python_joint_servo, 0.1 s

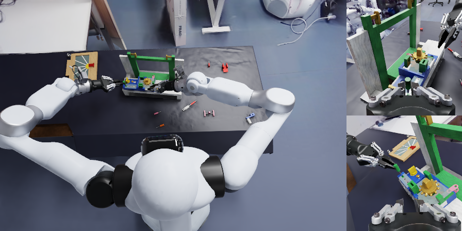R joints 18 45 -67 103 105 -24 -3, 502 69 164, 28 78 -56, 72 -56 -41, 23. L joints 127 37 -54 -78 -88 -23 45, 558 222 151, 29 -80 -52, -94 -33 -2, 11. Camera -28 -21 1167, 34 -2 -94, -9 -100 -1
right.servo_j([0.323, 0.783, -1.165, 1.791, 1.830, -0.422, -0.053])
right.gripper.move(0.023)
left.servo_j([2.211, 0.646, -0.935, -1.360, -1.530, -0.409, 0.791])
left.gripper.move(0.011)

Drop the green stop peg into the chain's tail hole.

right.servo_j([0.352, 0.787, -1.201, 1.791, 1.845, -0.403, -0.056])
left.servo_j([2.228, 0.650, -0.940, -1.348, -1.535, -0.417, 0.793])
left.gripper.move(0.000)
